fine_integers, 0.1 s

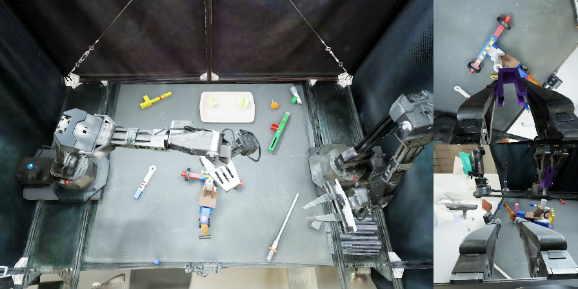R -178 -282 191, -18 98 5, 98 18 0, 20. L -76 -19 226, 2 -7 -100, -87 -49 2, 34. Camera -319 -5 974, 41 -2 -91, -2 -100 2
-17810,-28164,19051,-10421,-12505,-11013,2002,-7648,-1919,22595,26721,-15519,762,3371

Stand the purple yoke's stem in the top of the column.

-17828,-28141,19061,-10431,-12499,-11005,1998,-6904,-862,21871,27164,-15608,-94,0
